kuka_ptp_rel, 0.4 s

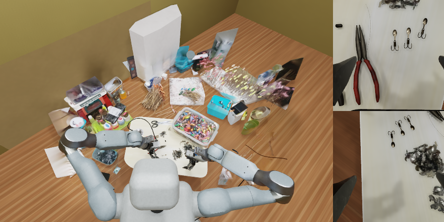R joints 30 8 -90 121 44 -21 -34, 329 -164 96, 13 58 -81, 98 -21 0, 101. L joints -44 -53 104 -109 -77 24 13, 403 13 86, 7 -46 -88, -99 -14 0, 101. Camera -122 -34 1370, 57 -1 -82, -2 -100 0

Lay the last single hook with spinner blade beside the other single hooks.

END
